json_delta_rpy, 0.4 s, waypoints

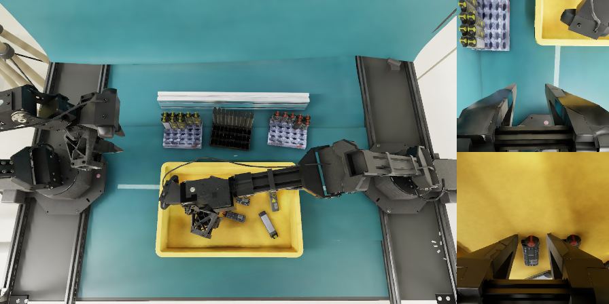R -94 35 15, -10 -32 -94, 95 -32 0, 31. L 43 260 213, 1 -41 -91, -100 -2 0, 31. Camera -158 24 806, 29 -1 -96, 0 -100 1

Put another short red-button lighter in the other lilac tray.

{"right": {"position": {"x": -2.2, "y": -2.2, "z": -1.8}, "rotation": {"roll": -0.6, "pitch": 0.0, "yaw": 0.5}, "grip": 0.06}, "left": {"position": {"x": 0.1, "y": 0.2, "z": -0.1}, "rotation": {"roll": 0.0, "pitch": 0.1, "yaw": 0.1}}}
